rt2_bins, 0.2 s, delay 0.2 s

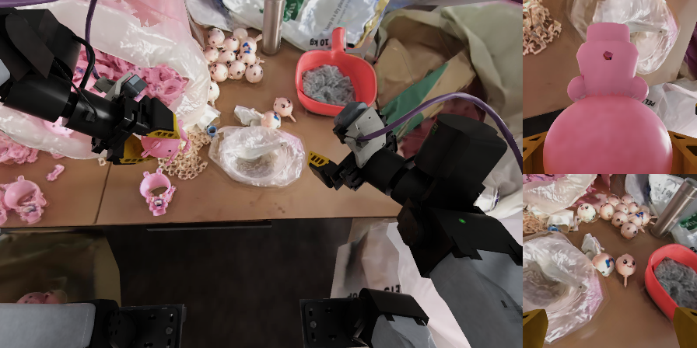R 294 -162 185, 78 49 -39, 61 -71 33, 79. L 292 132 178, 6 -64 -77, 17 -75 64, 62. Camera 56 -17 547, 43 -5 -90, -4 -100 4

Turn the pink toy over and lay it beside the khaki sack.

0 131 135 123 125 113 144 48 131 109 131 113 142 130 103
